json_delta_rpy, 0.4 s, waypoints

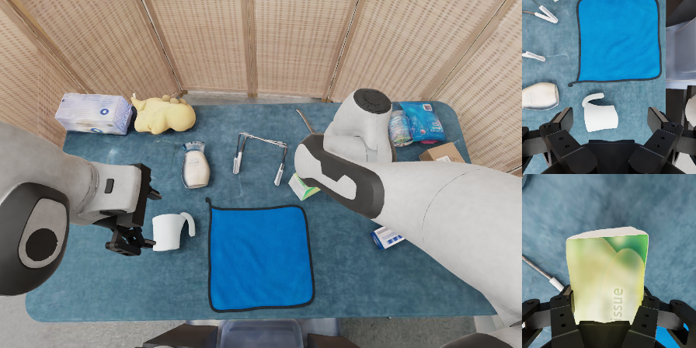R 549 -135 118, -4 12 -99, -82 -57 -3, 56. L 343 229 318, 0 -23 -97, -100 -9 2, 85. Camera 241 -3 866, 36 4 -93, 7 -100 -2

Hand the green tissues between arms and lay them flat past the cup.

{"right": {"position": {"x": -77.1, "y": 111.2, "z": 100.6}, "rotation": {"roll": 21.9, "pitch": 13.4, "yaw": -12.1}, "grip": 0.19}, "left": {"position": {"x": 55.6, "y": -63.8, "z": 17.6}, "rotation": {"roll": -23.9, "pitch": -3.0, "yaw": 4.6}}}
